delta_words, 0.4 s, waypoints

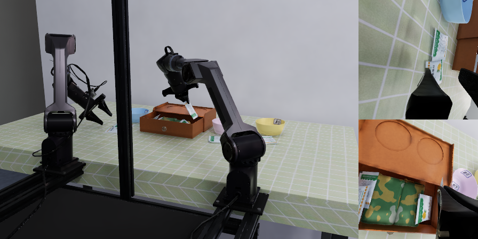R 30 286 1406, 37 76 53, 93 -29 -22, 2. L -311 369 1451, 68 71 18, 73 -68 -10, 50. Camera 419, 0 25 97, 100 0 0

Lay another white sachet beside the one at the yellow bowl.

R left 5 up 44 tipaway 3 ccw 3 tipleft 1 close 2 L right 0 open 1
